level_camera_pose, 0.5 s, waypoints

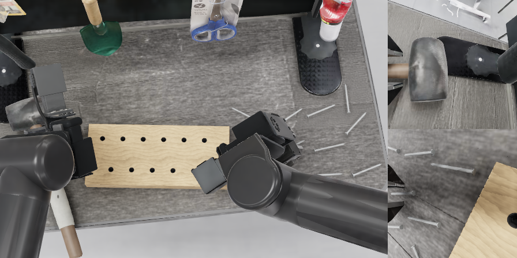R 170 1089 309, 42 88 22, -46 0 89, 20. L -272 1083 318, -45 84 31, 88 35 33, 35. Camera 1112, 0 96 30, 100 0 0
R543772327542588522454500589020 L432771329455584531588535533035

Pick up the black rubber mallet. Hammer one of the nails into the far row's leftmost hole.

R543774326542588522454500589016 L432772330455584531588535533030
